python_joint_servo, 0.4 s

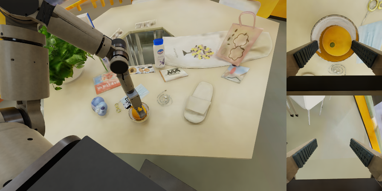R joints 99 50 54 118 31 0 -126, 465 -620 248, 61 -8 -78, 50 -73 47, 75. L joints -60 79 63 -109 47 -38 -22, 405 279 66, 0 0 -100, 50 86 1, 74. Base. Head 32 59. Camera 211 29 624, 42 40 -81, 50 -85 -17
right.servo_j([1.733, 0.871, 0.950, 2.062, 0.545, 0.007, -2.194])
right.gripper.move(0.075)
left.servo_j([-1.045, 1.387, 1.093, -1.911, 0.815, -0.670, -0.382])
left.gripper.move(0.074)
base.move(0.000, 0.000, 0.000)
head.move(0.552, 1.021)

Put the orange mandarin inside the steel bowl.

left.servo_j([-1.080, 1.368, 1.069, -1.912, 0.790, -0.723, -0.368])
left.gripper.move(0.075)
